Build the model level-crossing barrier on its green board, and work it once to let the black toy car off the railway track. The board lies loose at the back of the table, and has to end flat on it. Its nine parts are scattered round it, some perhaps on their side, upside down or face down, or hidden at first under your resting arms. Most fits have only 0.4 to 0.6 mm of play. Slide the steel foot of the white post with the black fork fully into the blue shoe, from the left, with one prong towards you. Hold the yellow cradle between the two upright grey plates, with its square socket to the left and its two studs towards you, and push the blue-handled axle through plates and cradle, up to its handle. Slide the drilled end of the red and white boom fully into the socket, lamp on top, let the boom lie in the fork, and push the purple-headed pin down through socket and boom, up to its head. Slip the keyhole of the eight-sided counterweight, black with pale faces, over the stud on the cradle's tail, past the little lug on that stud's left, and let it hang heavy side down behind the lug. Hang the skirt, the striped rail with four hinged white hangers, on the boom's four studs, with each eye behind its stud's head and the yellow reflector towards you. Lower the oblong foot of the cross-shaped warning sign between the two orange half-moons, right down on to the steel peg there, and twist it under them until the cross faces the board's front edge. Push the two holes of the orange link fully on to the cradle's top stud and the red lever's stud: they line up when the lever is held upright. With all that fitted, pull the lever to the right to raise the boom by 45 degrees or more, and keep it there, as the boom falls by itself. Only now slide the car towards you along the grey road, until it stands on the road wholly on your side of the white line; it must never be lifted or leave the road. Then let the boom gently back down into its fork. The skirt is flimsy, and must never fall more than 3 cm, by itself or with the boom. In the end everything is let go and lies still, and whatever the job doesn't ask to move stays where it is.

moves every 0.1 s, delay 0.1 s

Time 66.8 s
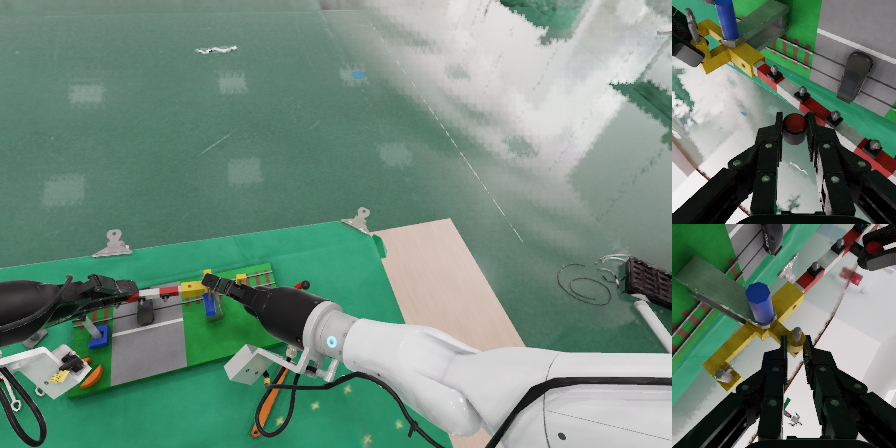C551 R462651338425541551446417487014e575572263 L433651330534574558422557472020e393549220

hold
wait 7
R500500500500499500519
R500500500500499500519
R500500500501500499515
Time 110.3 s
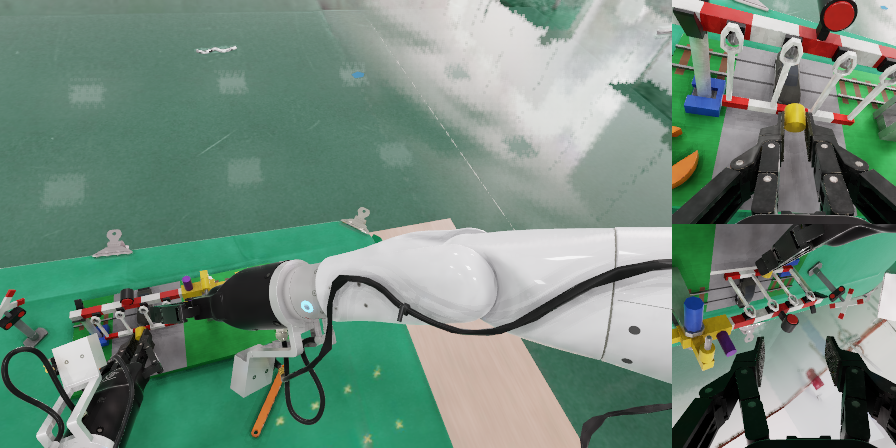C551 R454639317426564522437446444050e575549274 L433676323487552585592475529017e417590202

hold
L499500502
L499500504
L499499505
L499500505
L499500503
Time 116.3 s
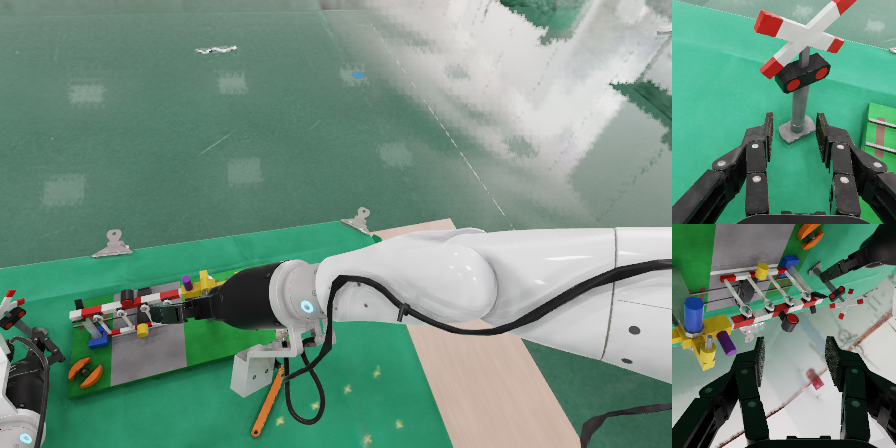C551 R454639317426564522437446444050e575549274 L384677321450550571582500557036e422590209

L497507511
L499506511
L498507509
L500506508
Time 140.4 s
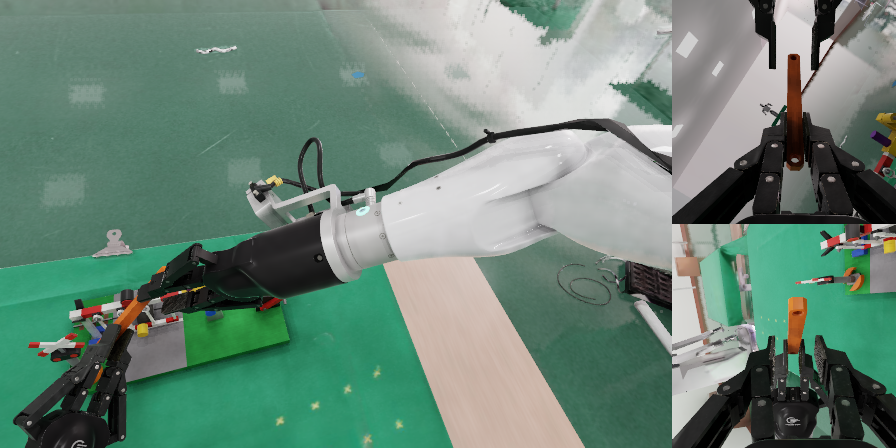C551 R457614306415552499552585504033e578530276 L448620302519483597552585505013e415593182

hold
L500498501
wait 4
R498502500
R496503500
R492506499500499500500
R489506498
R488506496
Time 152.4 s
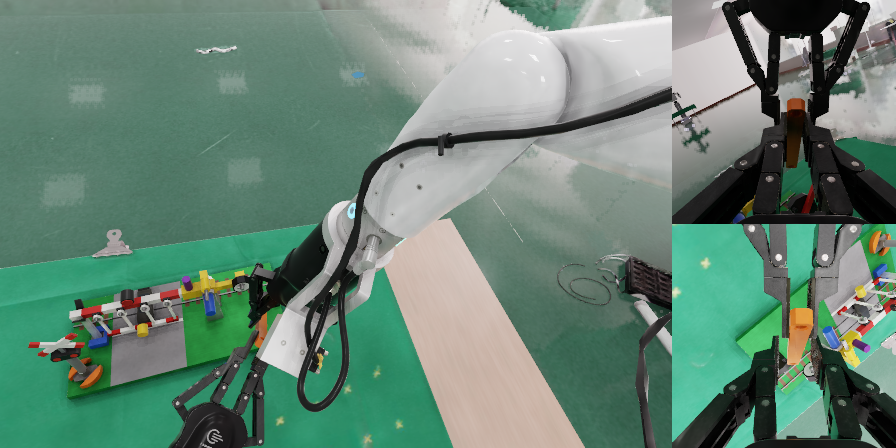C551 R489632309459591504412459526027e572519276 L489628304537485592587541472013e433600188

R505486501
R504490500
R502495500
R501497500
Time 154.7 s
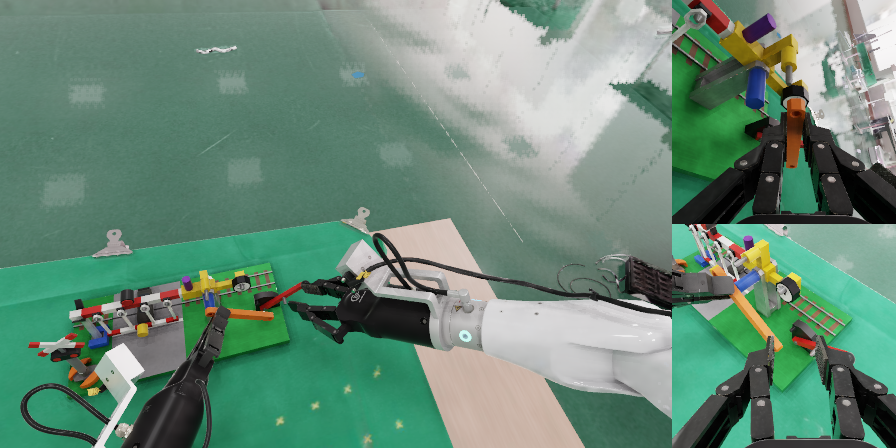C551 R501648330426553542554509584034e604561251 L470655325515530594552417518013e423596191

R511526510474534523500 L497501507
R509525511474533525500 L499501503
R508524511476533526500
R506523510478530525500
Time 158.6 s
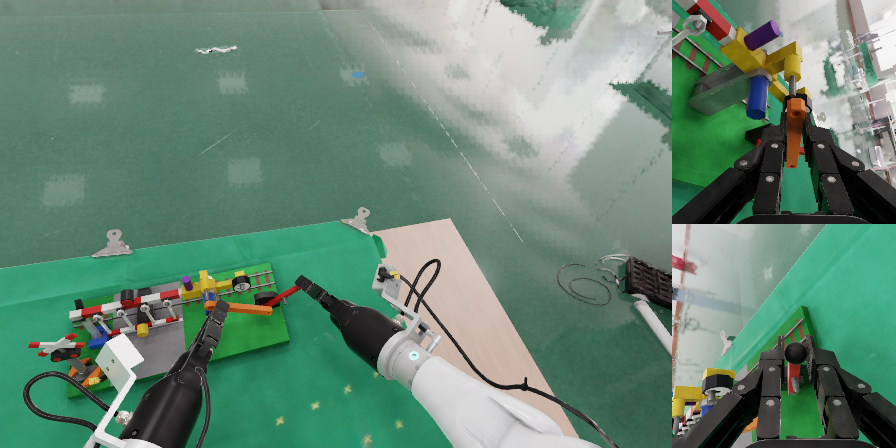C551 R501667347442542570557582498018e585591236 L469655327515530594551416519013e422595194

R500500500500500500494
R500500500500500500504
R500501500
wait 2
R499499499502499497500
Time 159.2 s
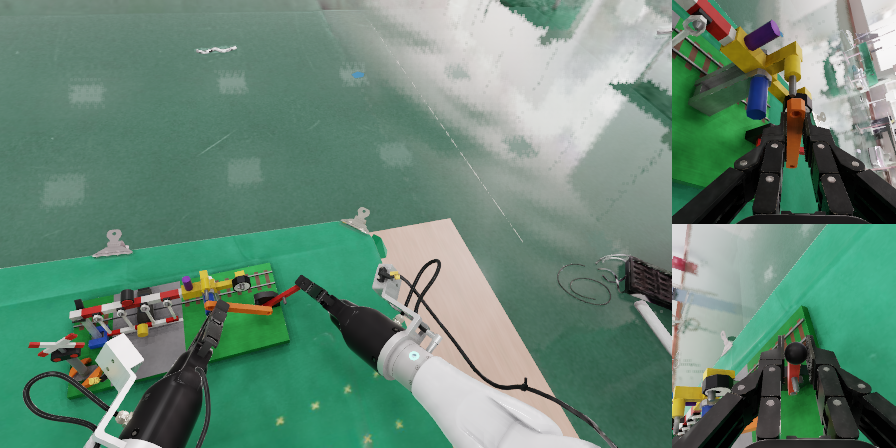C551 R501667347442542570557582498018e585591236 L469655327515530594551416519013e422595194

R498497499503497495500
R496495498505496493500
R495493498507494491500
R493491497509493489500
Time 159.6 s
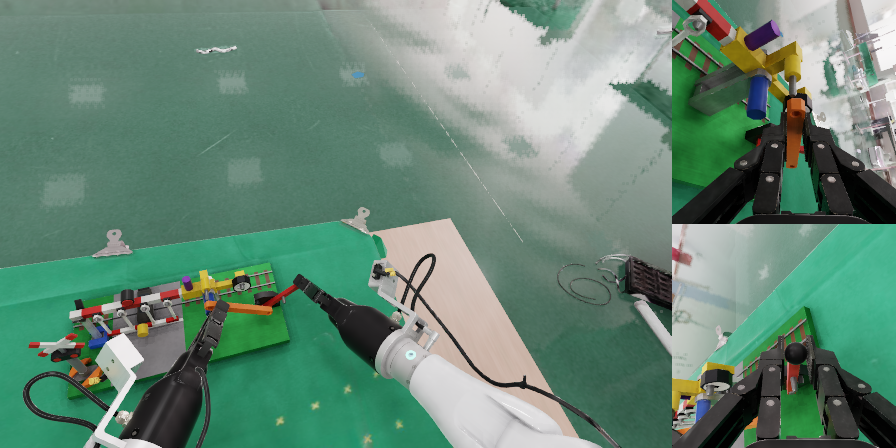C551 R500665347443542570563577505018e585591236 L469655327515530594551416519013e422595194

R491490496511492487500
R488489496513491484500
R487489495515489483500
R485490495515489482500
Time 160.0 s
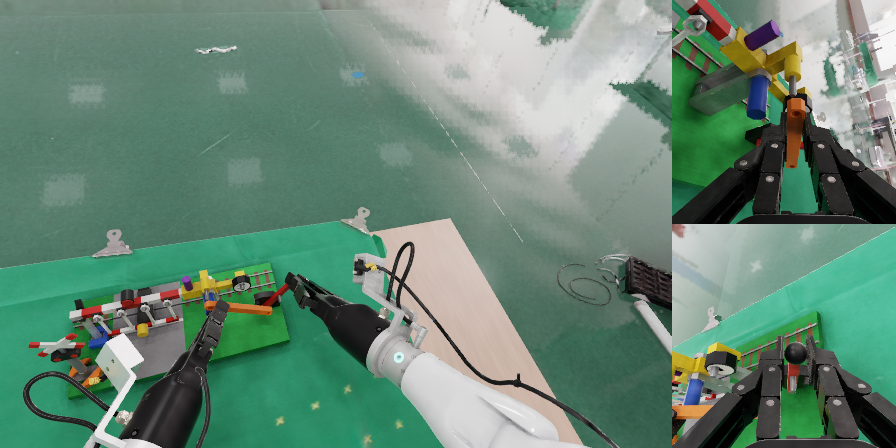C551 R497662346443543570574563522018e585592234 L469655327515530594551416519013e422595194

R484490494515489481500
R482492494515489482500
R482493494515489483500
R484495495513491485500
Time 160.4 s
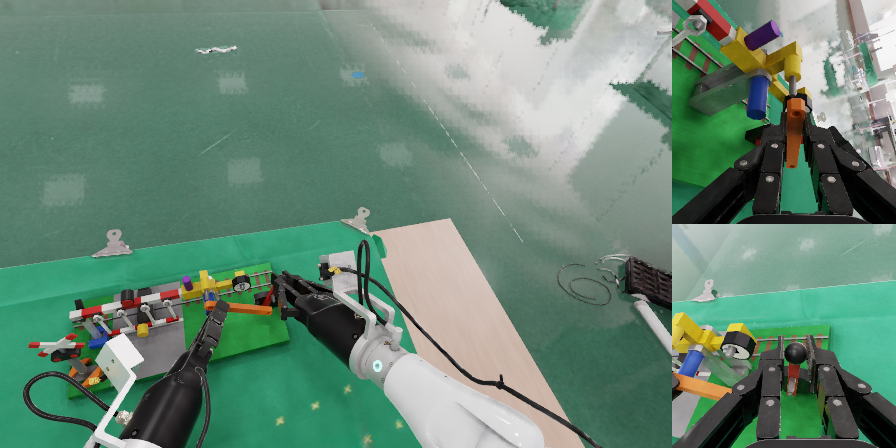C551 R490658344443542570582535546018e584593233 L469655327515530594551416519013e422595194

R485497495511492486500
R487498495509493489500
R489499496507494491500
R492499497505496493500
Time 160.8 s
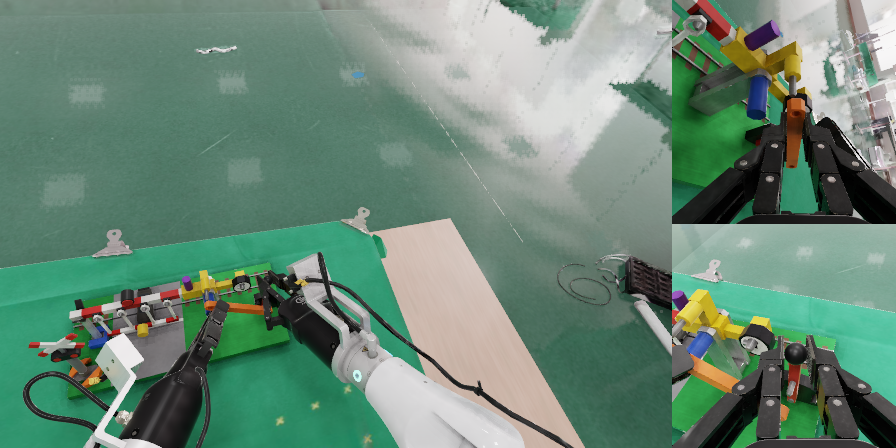C551 R484656342443542570580508560018e581595233 L469655327515530594551416519013e422595194

R494500497504497495500
R497500498502498498500
hold
hold
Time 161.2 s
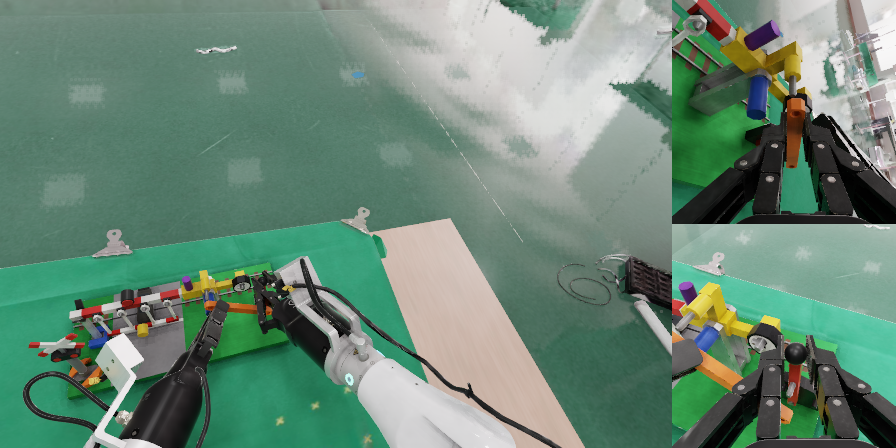C551 R483656342443542570578501563018e580595233 L469655327515530594551416519013e422595194

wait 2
L499500500501500500490
L498500501
L499500501502500500490
L500500502
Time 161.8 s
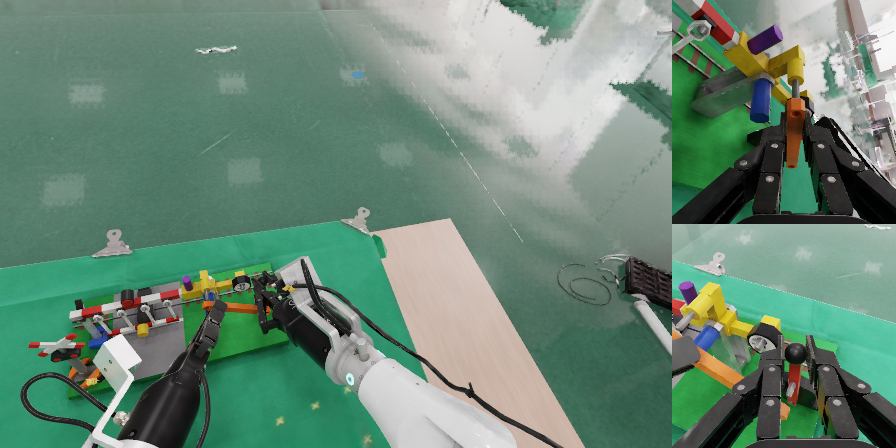C551 R483656342443542570578501563018e580595233 L468655328515530594552416518013e422595194

L501500502
L501498503
L502499503
L502500502
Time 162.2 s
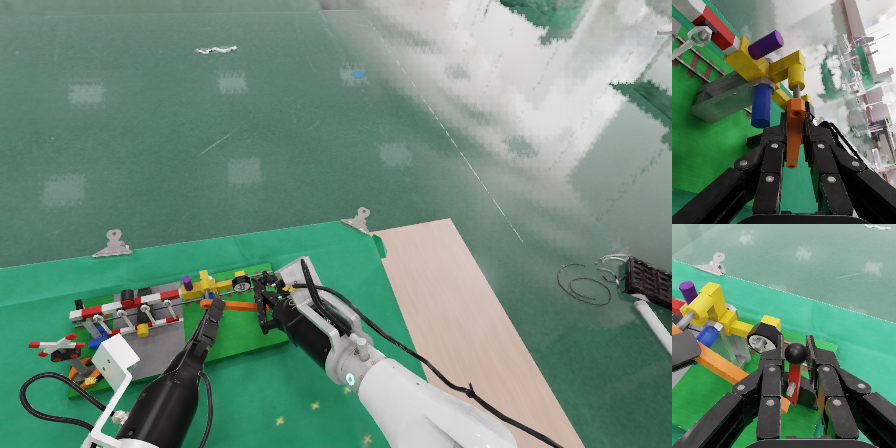C551 R483656342443542570578501563018e580595233 L467655328514528595551416517013e423595194

L502500502
L501499503
L501499503
L500500503
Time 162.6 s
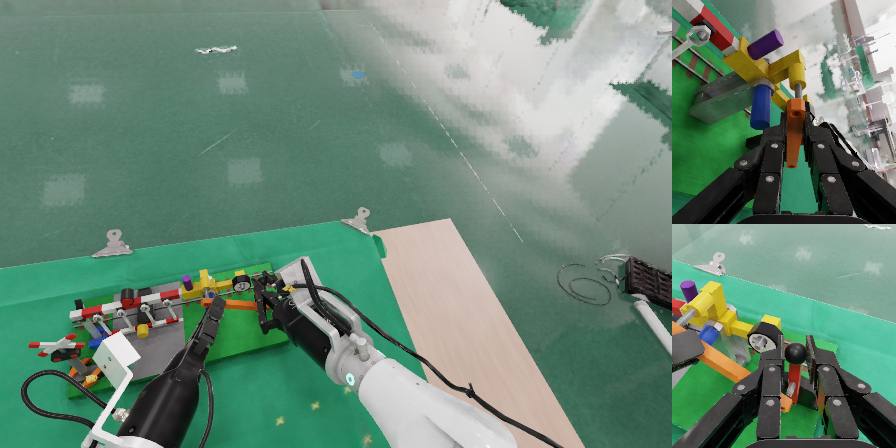C551 R483656342443542570578501563018e580595233 L467655329515529595551416517013e423595195

L500499504
L499499504
L498498505e498497508
L497498506e498497509
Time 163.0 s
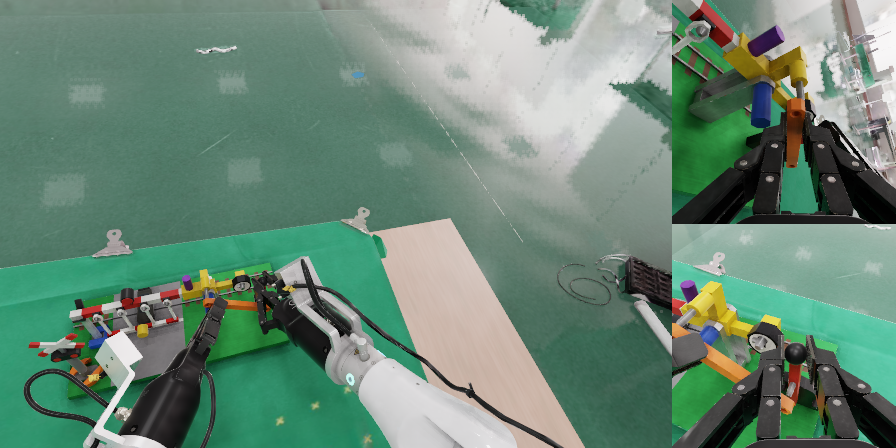C551 R483656342443542570578501563018e580595233 L468656329515529594551416517013e423595196

L496496505
L495495505
L495495505
L495495504
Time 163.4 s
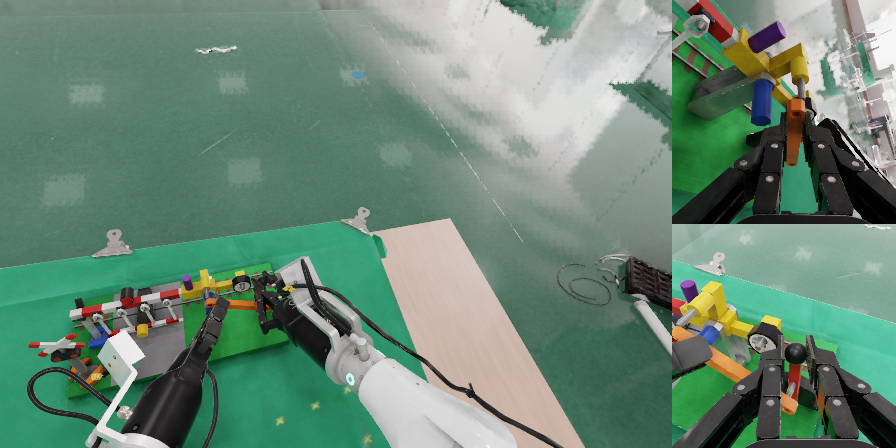C551 R483656342443542570578501563018e580595233 L469657329516529594551416518013e423594197

L495495504
L495495504
L495495504
L495495504
L495495504
L495495504
L495495504
L495495504
L495495504
L497497503
L498498502
L499498501500500500490
L500499500
L500499498
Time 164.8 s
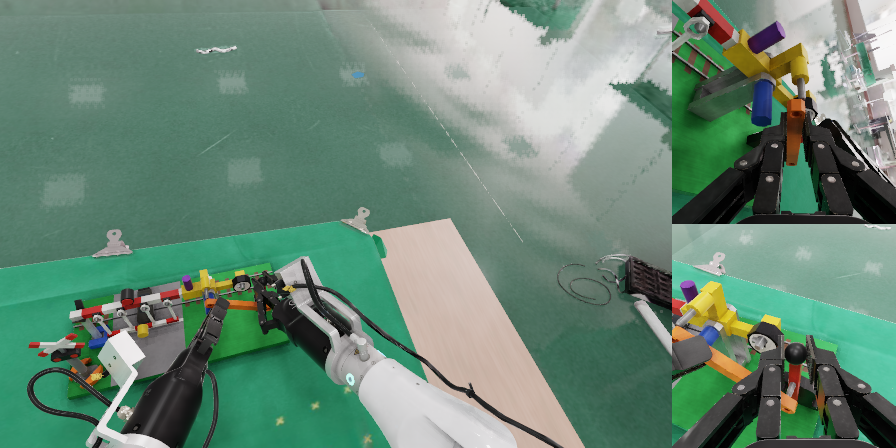C551 R483656342443542570578501563018e580595233 L468657329516529594552416518013e423595197

L501499497
L501499496
L502499496
L501499497
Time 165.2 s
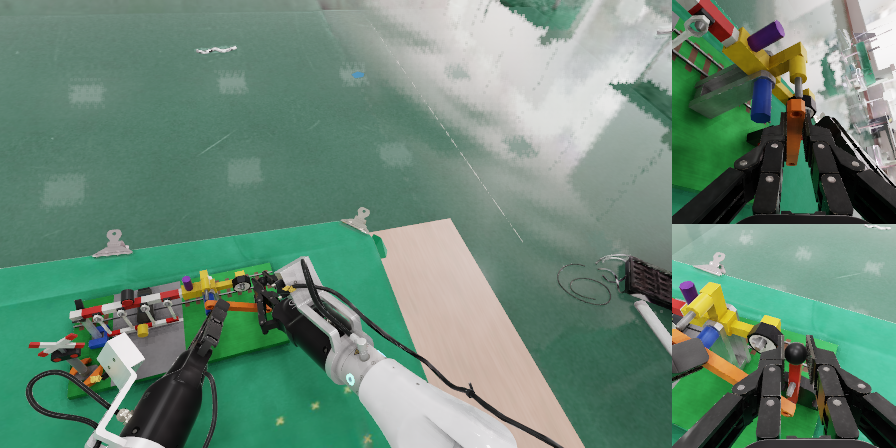C551 R483656342443542570578501563018e580595233 L469656328516529594552416518013e422595196

hold
hold
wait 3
L500498500
L499498500499501499490
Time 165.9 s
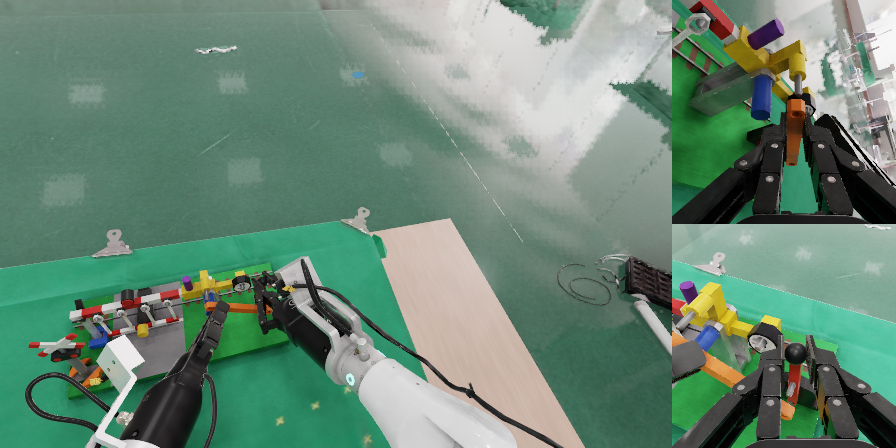C551 R483656342443542570578501563018e580595233 L469656328516529594551416518013e422595196

hold
L498499501
L500498501
L500498501
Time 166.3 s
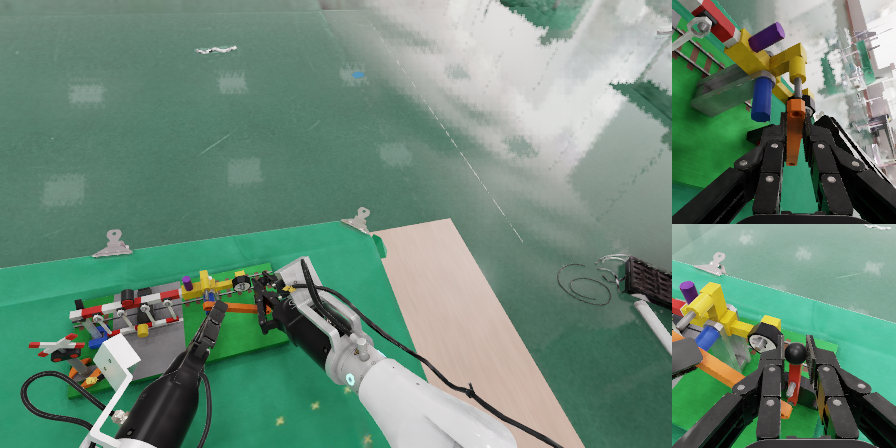C551 R483656342443542570578501563018e580595233 L468656328516530594551416518013e421594196

L500498501499501500490
L500499501
L499499503
L500500503
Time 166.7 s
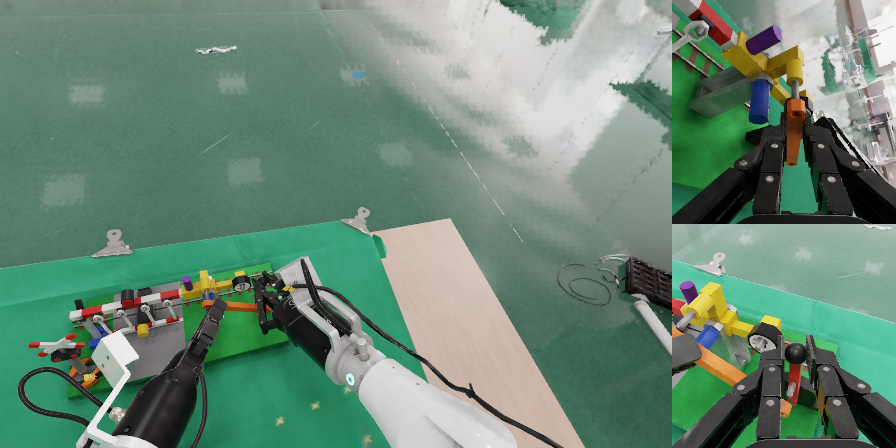C551 R483656342443542570578501563018e580595233 L468655328517531594551416518013e419593196

L500500503
L500500503
L500501503
L500500503
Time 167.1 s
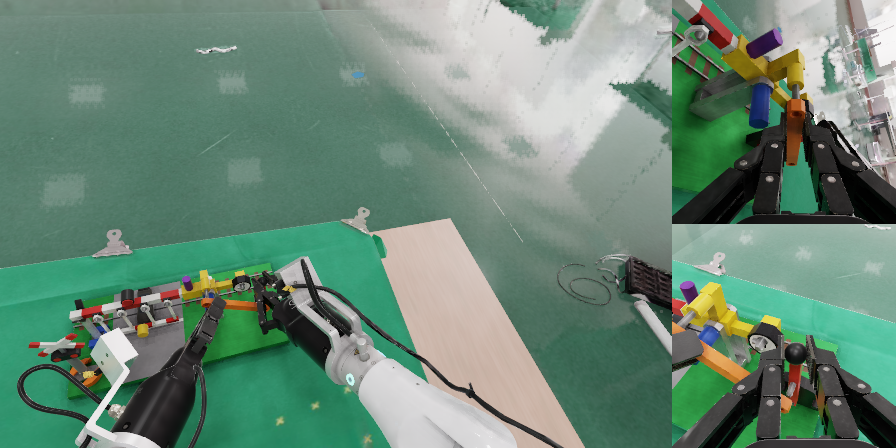C551 R483656342443542570578501563018e580595233 L467655329517531594551416518013e419593197

L500500503
L500500503
L500500503
L500500504
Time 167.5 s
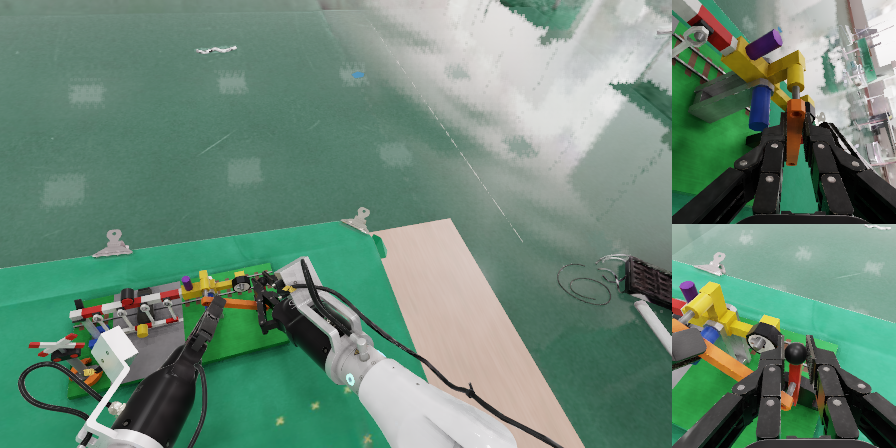C551 R483656342443542570578501563018e580595233 L467655329517531594551416518013e419593197

L500500504e499497507
L500500502
hold
hold
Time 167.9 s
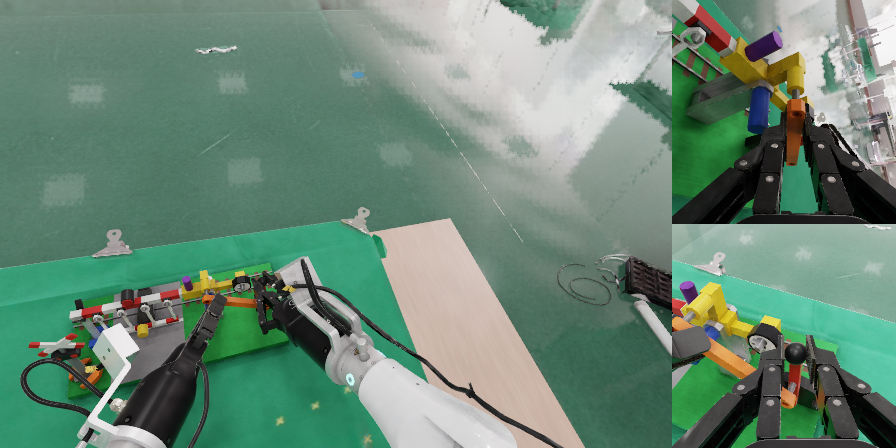C551 R483656342443542570578501563018e580595233 L467655330517531593551416518013e419592199

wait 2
L499499503
L498500505
L498500506
L498499506
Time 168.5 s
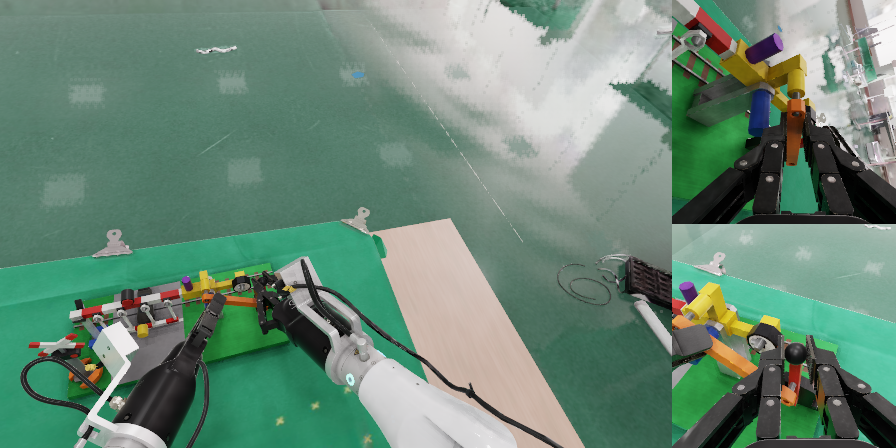C551 R483656342443542570578501563018e580595233 L467656331518531593551416518013e419592199

L498499506
L498499506
L499499504
L499499502
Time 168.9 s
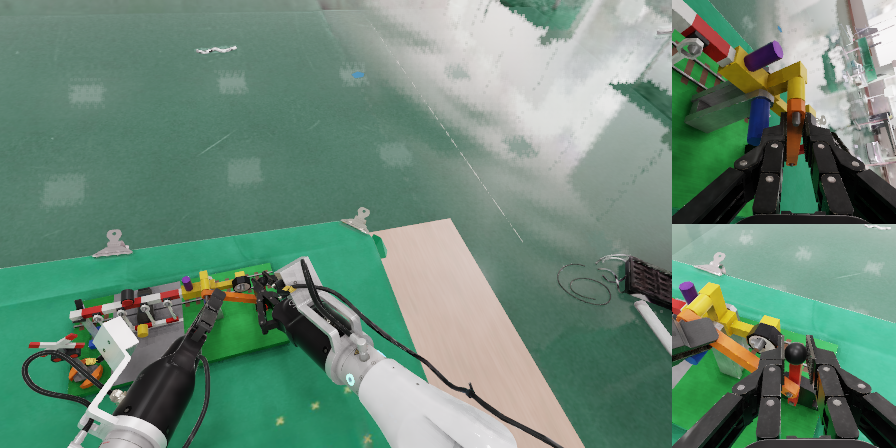C551 R483656342443542570578501563018e580595233 L467656333518531593551416518013e419592201

L499499502
L499499502
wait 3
L500499501500500500514
L500499500500500500511
L500499500500500500510
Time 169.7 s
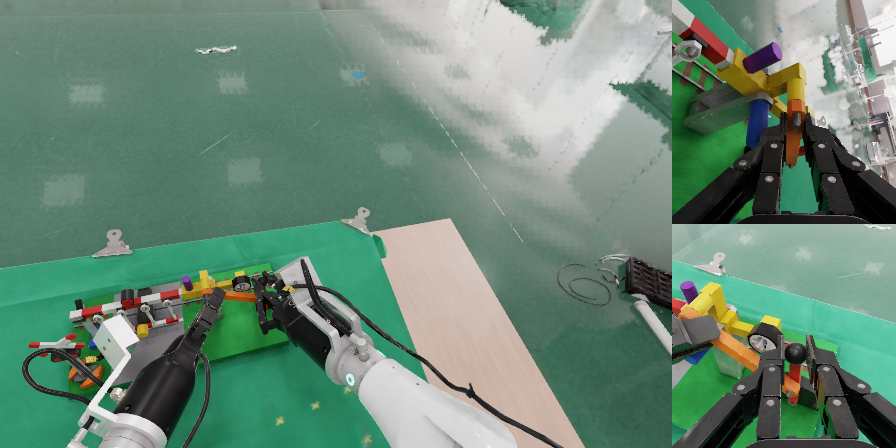C551 R483656342443542570578501563018e580595233 L466655334517531594551416518018e420592201

L502502498
L502503498
L502502498
L501502498
L501502498
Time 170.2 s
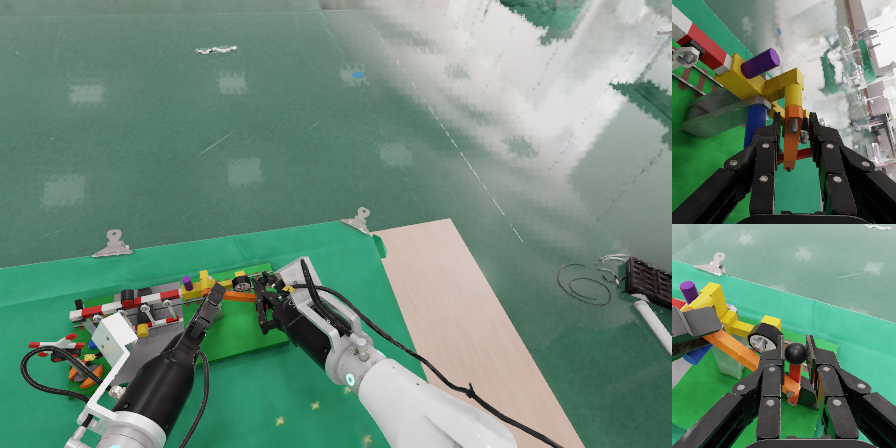C551 R483656342443542570578501563018e580595233 L466655334517531594551416518023e420592201

hold
L500499496
L499498494
L497497490
